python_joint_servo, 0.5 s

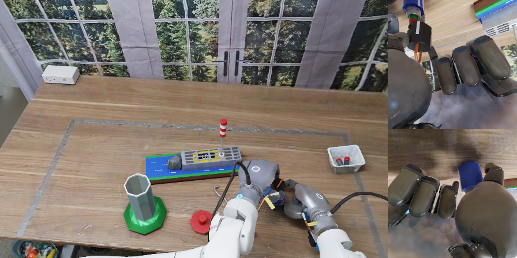R joints -86 -36 2 -114 -28 -10 5, 467 -282 17, 29 44 -85, -83 56 0, 59, tips -66 -128 233, -64 -200 234, -27 -144 133, -6 -146 124, 10 -148 125. L joints 28 4 80 -102 53 63 -8, 459 -253 117, 18 -42 -89, 98 14 14, 34, tips -64 142 223, -63 187 224, -29 150 123, -9 152 120, 9 156 115. Camera 20 -27 878, 65 1 -76, 2 -100 0
right.servo_j([-1.500, -0.623, 0.034, -1.989, -0.481, -0.166, 0.080])
right.gripper.move(0.059)
right.move_thumb(-0.066, -0.128, 0.233)
right.move_index(-0.064, -0.200, 0.234)
right.move_middle(-0.027, -0.144, 0.133)
right.move_ring(-0.006, -0.146, 0.124)
right.move_little(0.010, -0.148, 0.125)
left.servo_j([0.485, 0.068, 1.388, -1.782, 0.920, 1.108, -0.145])
left.gripper.move(0.034)
left.move_thumb(-0.064, 0.142, 0.223)
left.move_index(-0.063, 0.187, 0.224)
left.move_middle(-0.029, 0.150, 0.123)
left.move_ring(-0.009, 0.152, 0.120)
left.move_little(0.009, 0.156, 0.115)

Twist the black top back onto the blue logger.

right.servo_j([-1.485, -0.620, 0.019, -1.978, -0.486, -0.168, 0.080])
right.gripper.move(0.000)
right.move_thumb(-0.059, -0.141, 0.232)
right.move_index(-0.058, -0.186, 0.232)
left.servo_j([0.506, 0.007, 1.384, -1.677, 0.919, 1.050, -0.074])
left.gripper.move(0.000)
